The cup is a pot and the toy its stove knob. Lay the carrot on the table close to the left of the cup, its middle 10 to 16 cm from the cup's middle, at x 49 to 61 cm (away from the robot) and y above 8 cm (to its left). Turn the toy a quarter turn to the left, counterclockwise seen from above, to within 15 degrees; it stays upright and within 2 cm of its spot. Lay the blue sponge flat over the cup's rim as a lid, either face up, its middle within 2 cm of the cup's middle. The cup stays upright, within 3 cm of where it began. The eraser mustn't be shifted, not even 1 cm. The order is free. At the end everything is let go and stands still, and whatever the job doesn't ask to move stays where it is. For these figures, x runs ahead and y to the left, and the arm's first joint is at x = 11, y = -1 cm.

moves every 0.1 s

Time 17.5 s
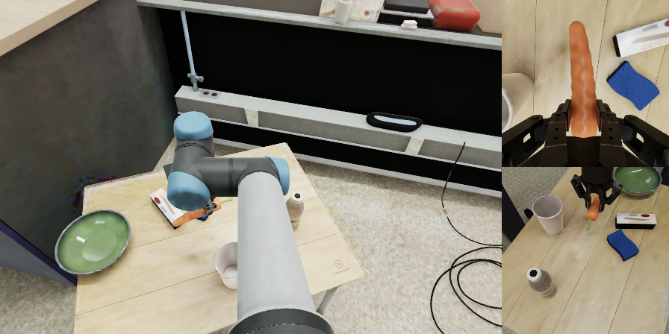C549 R472666357500600500457500590028

R499497500
R499498500
hold
hold
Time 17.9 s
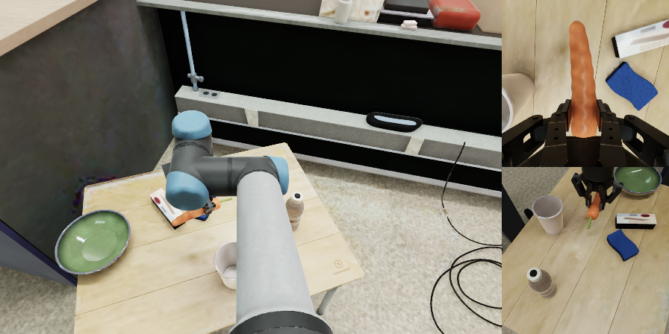C549 R471665357500600500457500590028

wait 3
R498509495
R491531482
R483559461
R475585437500501500490
R472599418
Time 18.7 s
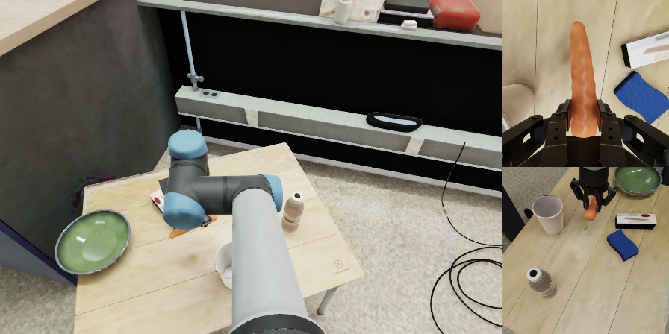C549 R468677350500600500457500590028

R478580430
R481573427500502500490
R486555439
R491538455
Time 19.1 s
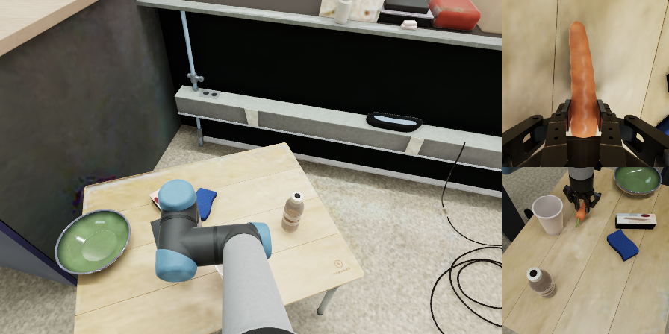C549 R463695333500600501458500591028

R495524470
R497513483
R499507490
R500503495
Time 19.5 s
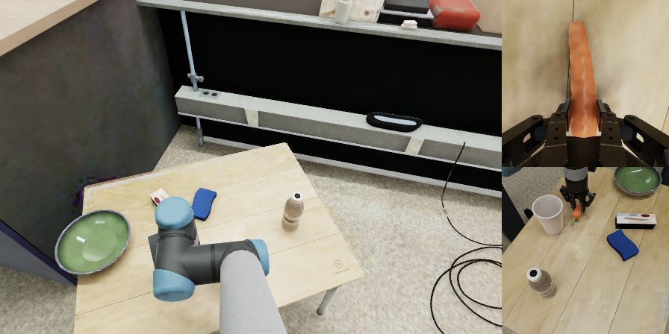C549 R462699327500600500459500591028

hold
hold
R500498503
R500498503
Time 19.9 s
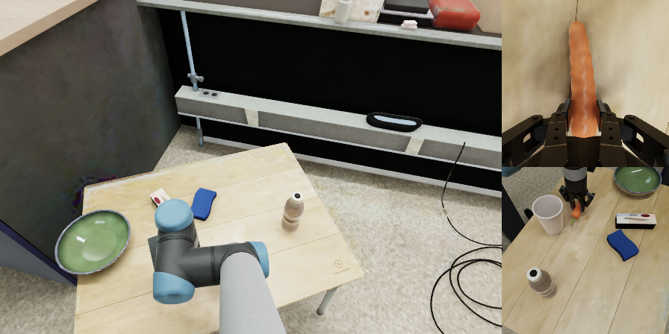C549 R462700326500600500459500591028

R500498503
R500499503
R500499502
hold
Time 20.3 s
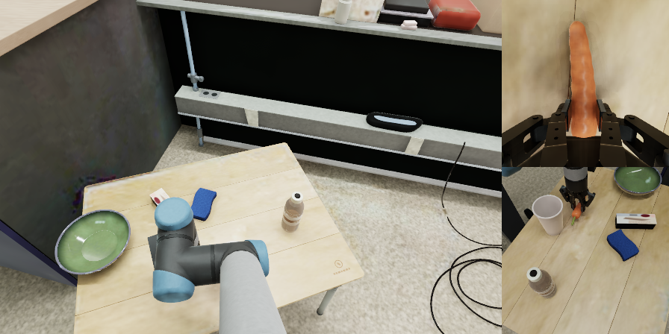C549 R462699327500600500458500591028

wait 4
R500505499499499500490
R499508499
R499509499
R499508499
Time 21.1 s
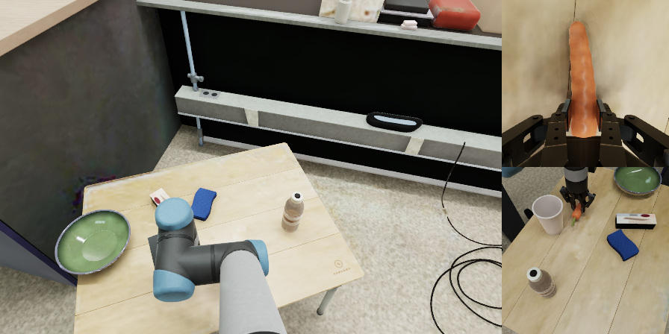C549 R462700327500600500458500591028

R499507499
R499505499
R499504499499499500530
R499504498499499500530
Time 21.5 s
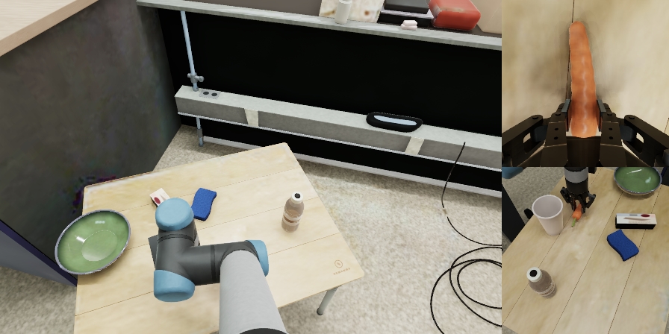C549 R462701328500600500458500591028

R499504498499499500530
R499504497499500500530
R499503498499500500522
R499501498499500500507
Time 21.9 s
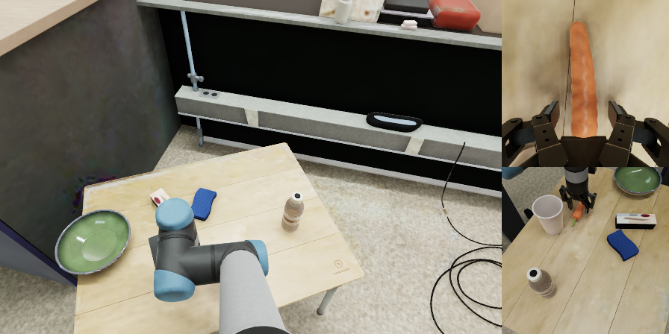C549 R462701328500600500457500590058

R499489498
R499476498
R498461503500494500527
R498448507501489500527
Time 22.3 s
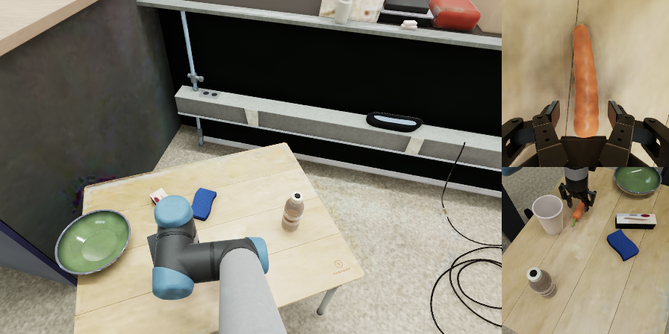C549 R462697327500600498456501590058

R495443517501481500527
R493442525501475500527
R492447531501470500513
R491453535501468500500
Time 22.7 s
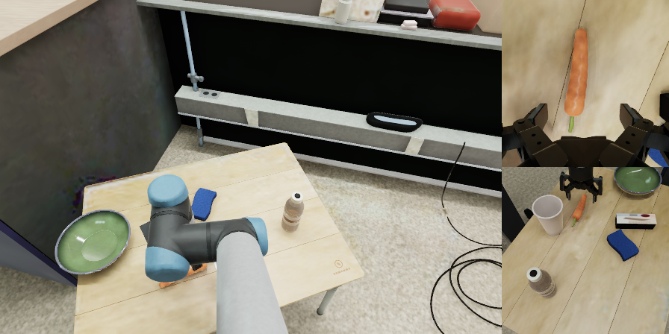C549 R460685332500600499440501580084

R493466528501475500500
R495477520501483500500
R497487512501490500500
R498493506500495500500
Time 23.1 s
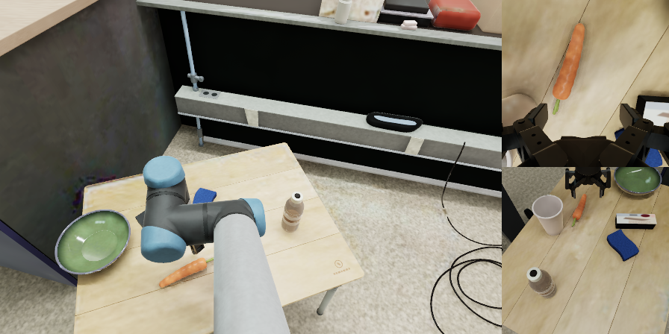C549 R459679337501600499428501569084

R499496503
R499498502
R499498501
hold
